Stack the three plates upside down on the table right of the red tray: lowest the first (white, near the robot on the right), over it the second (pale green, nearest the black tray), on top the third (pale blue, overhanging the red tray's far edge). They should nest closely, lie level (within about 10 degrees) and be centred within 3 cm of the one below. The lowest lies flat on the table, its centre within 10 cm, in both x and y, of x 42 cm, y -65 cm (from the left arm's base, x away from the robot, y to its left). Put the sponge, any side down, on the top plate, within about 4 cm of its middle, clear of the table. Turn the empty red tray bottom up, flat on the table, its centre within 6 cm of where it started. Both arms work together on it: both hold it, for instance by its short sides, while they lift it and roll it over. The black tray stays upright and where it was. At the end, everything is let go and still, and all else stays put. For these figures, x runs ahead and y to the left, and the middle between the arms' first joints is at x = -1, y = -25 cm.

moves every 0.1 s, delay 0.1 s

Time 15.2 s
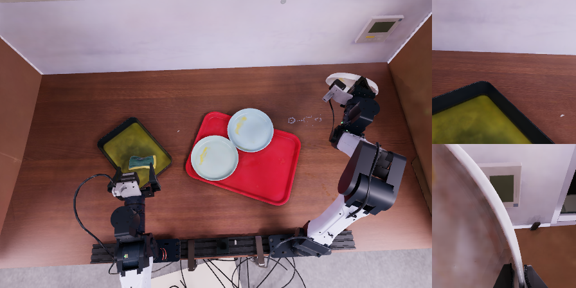C569 R621678375537500593500400500004 L434686301486509599599500514096

R503540500497500503496
R503534501498500503496
R503529501498500503496
R503526501498500503496
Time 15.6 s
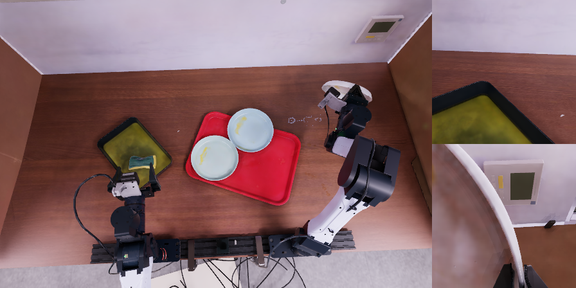C569 R621686374538501593500400501004 L434686301486509599599500514096

R503520501499500503496
R503517501499500503496
R503516501498500503496
R503516501498500503496
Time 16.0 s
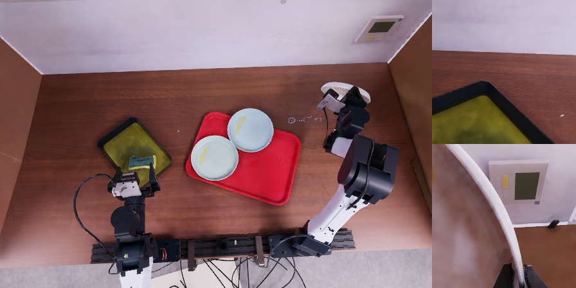C569 R621686374538501593500400501004 L434686301486509599599500514096

R502516501498500503496
R502514501499500503496
R502507501
hold
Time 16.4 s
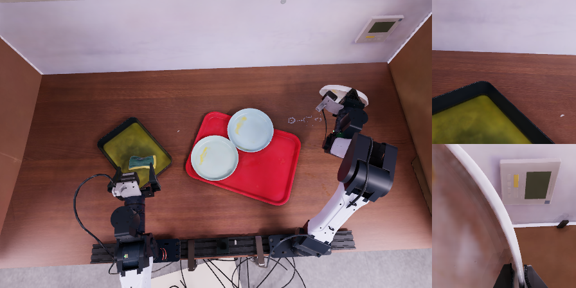C569 R622690374538503592502400503004 L434686301486509599599500514096

hold
hold
hold
hold
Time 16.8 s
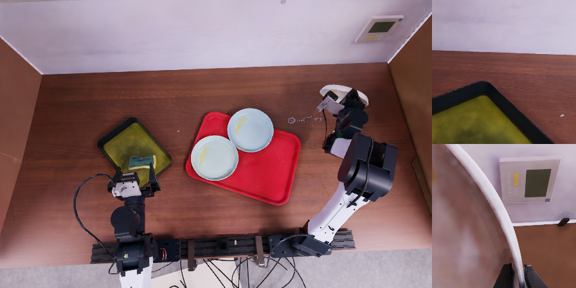C569 R622690374538503592503400502004 L434686301486509599599500514096

hold
R499498501500499500514
R500497501500500500508
R500496501500500500511
R500494501
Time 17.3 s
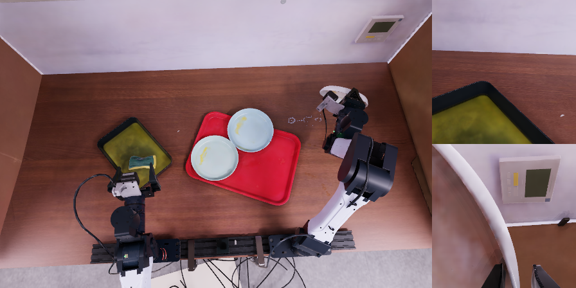C569 R622690374538503592503400502014 L434686301486509599599500514096

R495498494499500500500
R491502488
R486508478497500501500
R482509473497499501500
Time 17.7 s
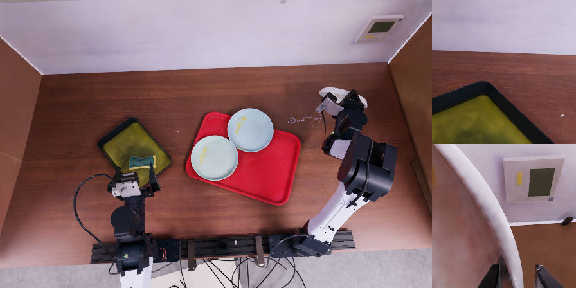C569 R621695371538506592505400505017 L434686301486509599599500514096

R481507469497500500500
R481503469499500499500
R481506470496500501509
R481511472492500502509
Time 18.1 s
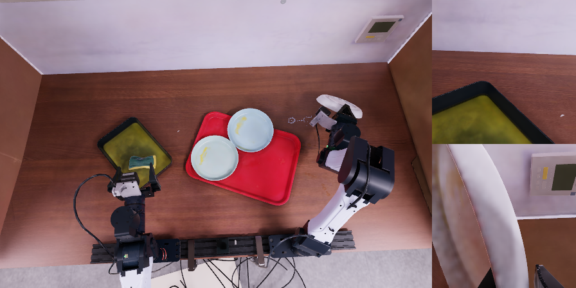C569 R616703361538514591508401512022 L434686301486509599599500514096

R483513476490500503513
R485515479489500503509
R487518483489499503514
R488519486490499503510
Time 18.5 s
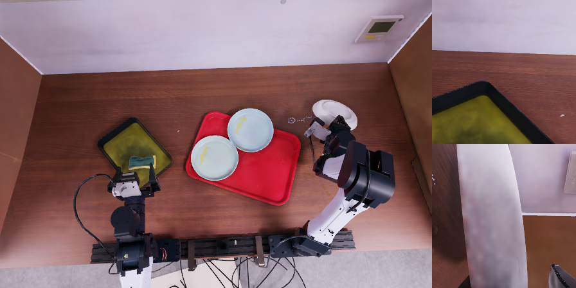C569 R613712354537528588513404525037 L434686301486509599599500514096

R490518490491499503513
R491519492492499503508
R492519494494499501508
R492521495496499501505
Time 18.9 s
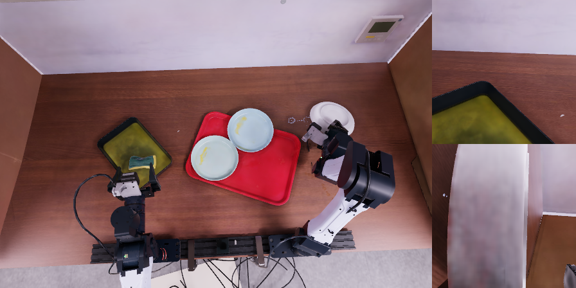C569 R612719352536538585517407534053 L434686301486509599599500514096

R493517497491499503508
R495506500485499506506
R497493506483499507507
R497492506482499507505
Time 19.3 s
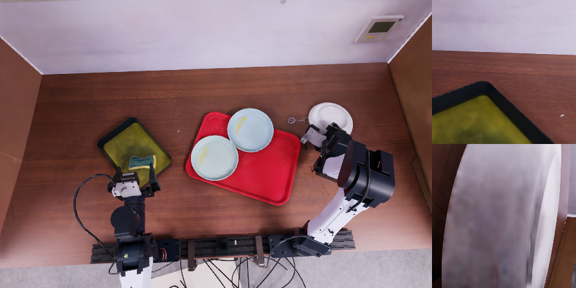C569 R612724351534551579522414546062 L434686301486509599599500514096

R496493503482499507505
R495494500482499508500
R493494496483498508500
R491495492484498507500
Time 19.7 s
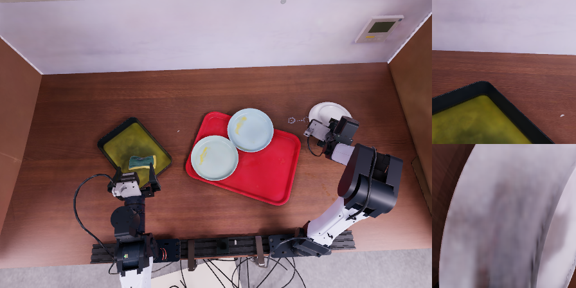C569 R612726351526574562532433567067 L434686301486509599599500514096

R490492489488498505500
R489488487491498504500
R489471487495498503494
R490455490498498501494
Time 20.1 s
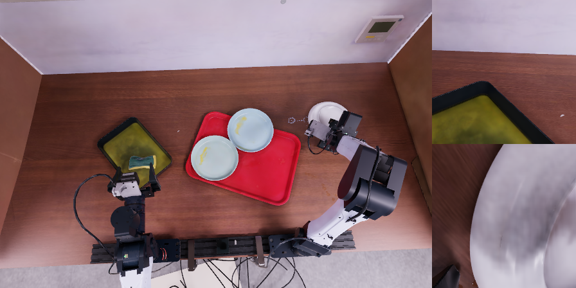C569 R609727345520586547537449578065 L434686301486509599599500514096

R494439498503498499487
R497430506507498498490
R497447507507498498495
R497467506506498498500
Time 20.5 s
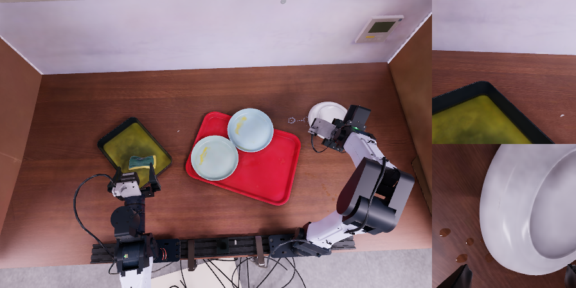C569 R608714343520586546537450578052 L434686301486509599599500514096

R496483503503498499500
R495487501
R495487501
R495486502502498499500
